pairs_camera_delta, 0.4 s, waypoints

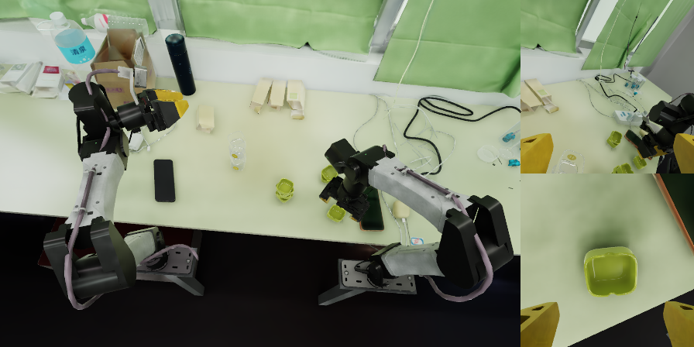R 231 97 844, -1 50 87, 80 53 -29, 70. L -186 -169 676, 90 -37 22, 38 43 -82, 79. Camera 852, 2 -48 -88

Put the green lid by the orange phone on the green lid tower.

R: position x=+3 y=+23 z=+47 rotation rx=+0.2 ry=-2.6 rz=-4.3 grip=-1 | L: position x=+0 y=+0 z=+0 rotation rx=+0.1 ry=+0.0 rz=+0.1 grip=-1
